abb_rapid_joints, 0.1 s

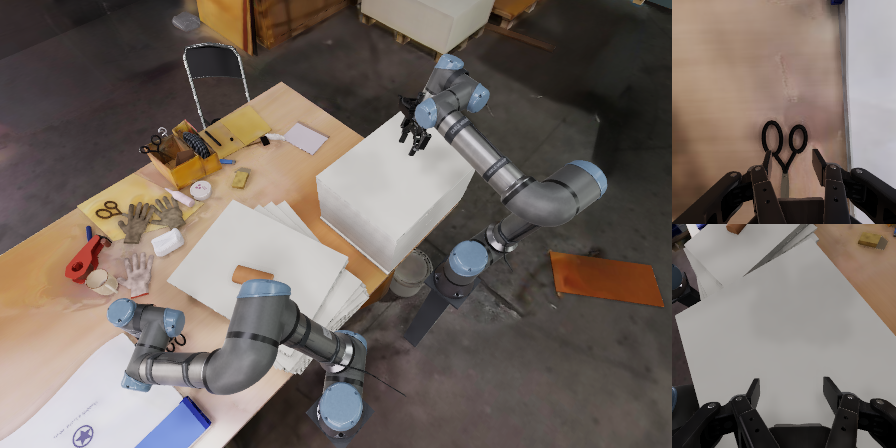R joints -101 -80 -94 -98 113 -73, 394 -426 386, 5 39 -92, 87 -46 -15, 76. L joints -54 -119 -95 -57 90 216, 589 581 56, 0 0 -100, 1 100 0, 51. Camera -55 401 1351, 36 -38 -85, -72 -69 0
T_ROB_R: MoveAbsJ [-101.2,-79.8,-93.8,-98.2,113.3,-72.7], vmax, fine, tool0;
T_ROB_R: g_MoveTo 75.9;
T_ROB_L: MoveAbsJ [-54.1,-119.2,-94.5,-56.5,89.9,216.2], vmax, fine, tool0;
T_ROB_L: g_MoveTo 51.4;

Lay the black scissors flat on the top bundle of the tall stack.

T_ROB_R: g_MoveTo 75.7;
T_ROB_L: MoveAbsJ [-53.4,-121.3,-97.9,-51.0,89.7,217.2], vmax, fine, tool0;
T_ROB_L: g_MoveTo 52.4;
